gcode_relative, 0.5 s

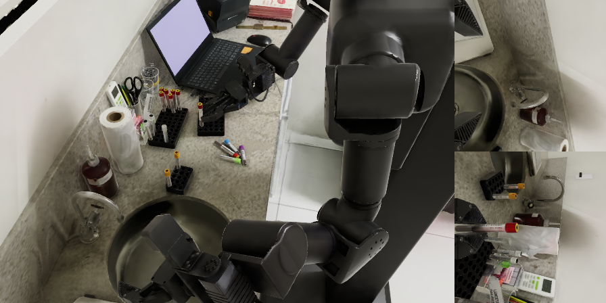R 390 -143 94, 69 68 -23, 72 -69 8, 11. L 376 442 241, 76 -31 -58, -38 -92 -1, 103. Camera 145 741 932, 12 -66 -74, -98 -18 0

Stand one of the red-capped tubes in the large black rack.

T1 G91 G1 X7.5 Y-8.6 Z-6.2 A2.5 B2.6 C-3.8 S0.0
